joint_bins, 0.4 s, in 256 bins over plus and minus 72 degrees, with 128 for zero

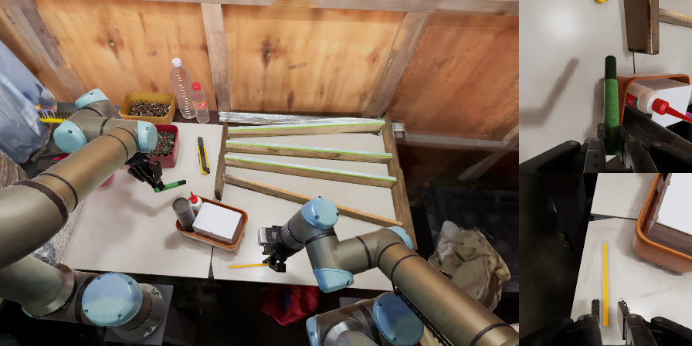R joints 109 -112 152 -134 -69 103, 166 -29 82, -5 37 -93, 99 13 0, 22. L joints 87 -90 120 -99 -118 199, 345 321 149, -34 -46 -82, -16 -83 53, 16. Camera -120 -18 1007, 53 3 -85, 6 -100 1

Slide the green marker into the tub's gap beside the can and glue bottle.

128 128 128 128 128 128 64 131 134 119 156 114 94 0
